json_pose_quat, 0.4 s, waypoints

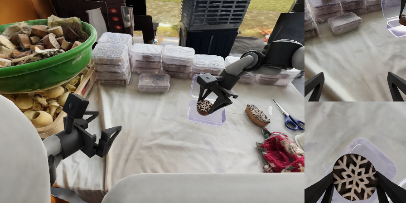R 423 -123 65, -18 44 -88, 91 41 1, 56. L 318 195 114, 77 -52 -37, -57 -82 -2, 89. Base. Camera 62 60 455, 70 1 -71, 0 -100 -1
{"right": {"position": [0.423, -0.123, 0.065], "rotation": [0.203, -0.525, -0.815, -0.139], "gripper": 0.056}, "left": {"position": [0.318, 0.195, 0.114], "rotation": [0.161, 0.788, -0.249, 0.540], "gripper": 0.089}, "base": [0.000, 0.000, 0.000]}

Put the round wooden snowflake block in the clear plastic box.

{"right": {"position": [0.427, -0.113, 0.063], "rotation": [0.205, -0.514, -0.822, -0.136], "gripper": 0.049}, "left": {"rotation": [0.160, 0.788, -0.250, 0.539]}}
